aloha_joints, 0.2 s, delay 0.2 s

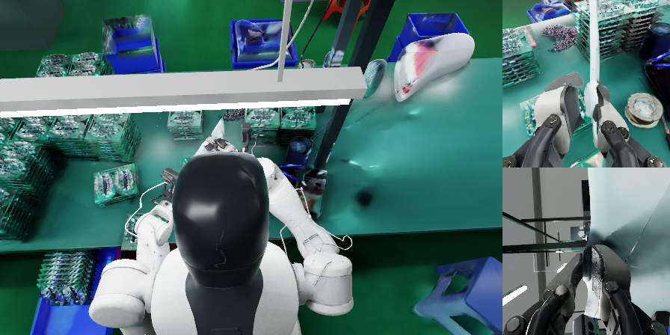R joints -52 -76 55 -109 30 40 3, 509 67 350, 68 73 -9, -6 -7 -100, 8. L joints 102 -94 -92 -129 81 -33 -26, 428 128 250, 86 -51 -8, -51 -86 0, 7. Camera -111 -48 1216, 50 -3 -87, -5 -100 0
[1.781, -1.640, -1.600, -2.249, 1.405, -0.570, -0.452, 0.06, -0.913, -1.335, 0.968, -1.909, 0.531, 0.690, 0.054, 0.07]

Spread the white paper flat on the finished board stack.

[1.781, -1.640, -1.600, -2.249, 1.405, -0.569, -0.452, 0.00, -0.913, -1.335, 0.968, -1.909, 0.531, 0.690, 0.054, 0.30]
